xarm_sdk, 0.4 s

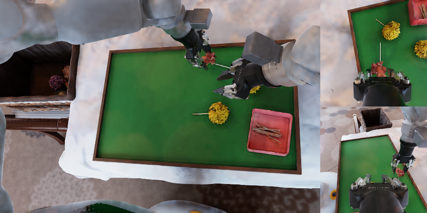R 423 -74 247, 4 64 -77, 100 -7 -1, 32. L 551 -4 102, -1 -24 -97, -100 5 0, 47. Camera 177 -186 914, 23 34 -91, 23 -93 -28
right.set_servo_cartesian([423.2, -73.9, 246.7, -179.5, -40.0, 85.5])
right.set_gripper_position(273)
left.set_servo_cartesian([550.8, -4.3, 101.7, 179.8, -14.0, -92.6])
left.set_gripper_position(400)

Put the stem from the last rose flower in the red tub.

right.set_servo_cartesian([423.0, -74.0, 246.6, -179.4, -40.0, 85.4])
right.set_gripper_position(276)
left.set_servo_cartesian([507.4, 16.9, 173.1, 183.4, -14.9, -94.7])
left.set_gripper_position(19)
